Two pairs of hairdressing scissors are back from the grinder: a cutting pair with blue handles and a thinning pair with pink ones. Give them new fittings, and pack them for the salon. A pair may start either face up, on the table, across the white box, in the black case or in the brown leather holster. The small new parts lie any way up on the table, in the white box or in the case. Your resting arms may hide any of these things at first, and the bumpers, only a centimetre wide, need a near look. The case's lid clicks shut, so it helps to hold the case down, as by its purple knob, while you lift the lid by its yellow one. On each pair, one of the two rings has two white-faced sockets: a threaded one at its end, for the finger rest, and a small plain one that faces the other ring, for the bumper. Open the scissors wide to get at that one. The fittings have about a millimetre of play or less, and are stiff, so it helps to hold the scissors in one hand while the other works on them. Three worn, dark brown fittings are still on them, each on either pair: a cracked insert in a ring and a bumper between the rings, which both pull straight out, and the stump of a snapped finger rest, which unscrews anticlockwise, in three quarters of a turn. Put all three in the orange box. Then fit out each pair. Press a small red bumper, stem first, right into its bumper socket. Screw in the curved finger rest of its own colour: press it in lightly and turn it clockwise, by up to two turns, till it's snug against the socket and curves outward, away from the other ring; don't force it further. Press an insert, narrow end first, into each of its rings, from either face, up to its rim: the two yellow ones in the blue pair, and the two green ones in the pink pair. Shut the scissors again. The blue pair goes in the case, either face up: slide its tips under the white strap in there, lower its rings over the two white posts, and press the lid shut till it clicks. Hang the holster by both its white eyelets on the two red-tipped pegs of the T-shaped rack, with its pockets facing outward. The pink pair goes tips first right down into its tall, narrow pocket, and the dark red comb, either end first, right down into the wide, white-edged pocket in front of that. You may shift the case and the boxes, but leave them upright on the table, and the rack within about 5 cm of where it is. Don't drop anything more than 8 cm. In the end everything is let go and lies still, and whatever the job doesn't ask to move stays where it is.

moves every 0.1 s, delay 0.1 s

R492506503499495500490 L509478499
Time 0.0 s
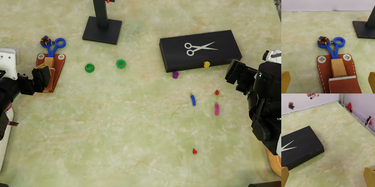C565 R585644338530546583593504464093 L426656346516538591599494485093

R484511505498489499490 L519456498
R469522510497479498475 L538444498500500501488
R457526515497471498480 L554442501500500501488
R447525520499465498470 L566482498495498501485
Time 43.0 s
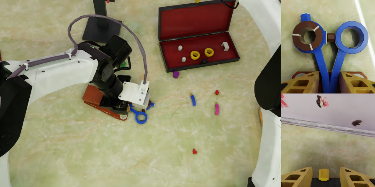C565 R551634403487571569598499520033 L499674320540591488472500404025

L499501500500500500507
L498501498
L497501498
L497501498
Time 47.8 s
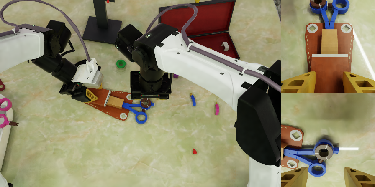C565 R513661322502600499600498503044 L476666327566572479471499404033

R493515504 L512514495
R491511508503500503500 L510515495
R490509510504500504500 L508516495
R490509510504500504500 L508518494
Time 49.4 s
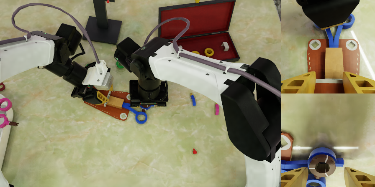C565 R512671321503600498600497503044 L484667326571567480473500404033

R498500504 L497525493500501507500
R499500502 L497525493500501507500
L497525493500501507500
L497525493500501507500
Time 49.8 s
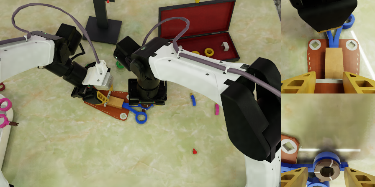C565 R511671322501600500600499503044 L484667326571567480473500404033

L497525493500501507500
L497525493500501507500
R500500500 L500500500500500500500
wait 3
L500500500501500500517
L500499500500500500517
L500497500500500500529
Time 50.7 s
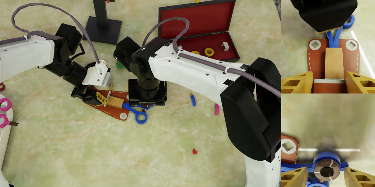C565 R511671322501600500600499503044 L484667326571567480473500404044

L500496500500500500520
L500496500501500500510
L500497500
L495501499502500508500
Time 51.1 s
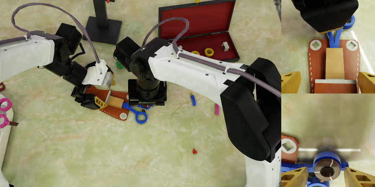C565 R511671322501600500600499503044 L484667326571567480473500404068

L491504498503501514500
L491504498504501515500
L492503498504500514500
L492503499503500512500
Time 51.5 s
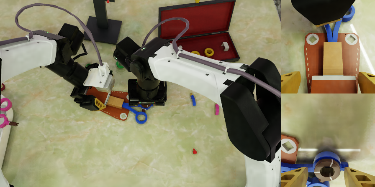C565 R511671322501600500600499503044 L483670326564575480471499404068

L492501500503499511500
R500500501 L494501500503499508500
R500499503 L496502500502499506500
R500499503 L497501500502498504500
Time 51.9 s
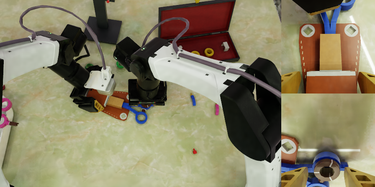C565 R511671322501600500600499503044 L481672325558579481470499405068

R500499503 L498500500502498503500
R500498503 L498500500501498502500
R500498503
R500498503
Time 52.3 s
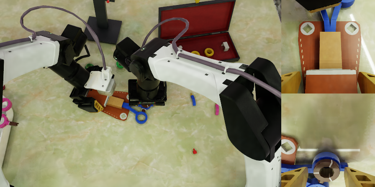C565 R511672322501600500600499503044 L481672326557580481470498404068

R500498503
R500498502
hold
hold
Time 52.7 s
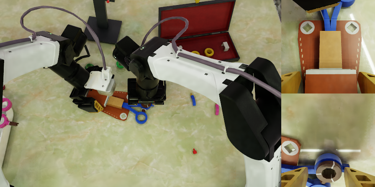C565 R510671323501600501600499503044 L481672325557580481471498404068

R502500499 L500497500
R502500499 L501497501
L501498501
hold
